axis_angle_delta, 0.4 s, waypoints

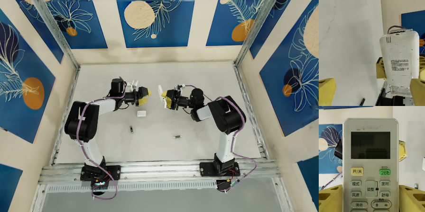R 355 -27 152, 24 97 -1, -3 0 -100, 54. L 382 59 131, 21 -93 -30, -11 -33 94, 79. Camera -176 3 956, 51 -1 -86, -3 -100 -1

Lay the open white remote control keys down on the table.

right position: 0.0 0.0 0.1; rotation: -0.15 -0.30 -0.94 0.6; gripper: 1.3
left position: 0.0 -2.8 2.0; rotation: -0.92 0.38 0.03 20.5; gripper: 8.0
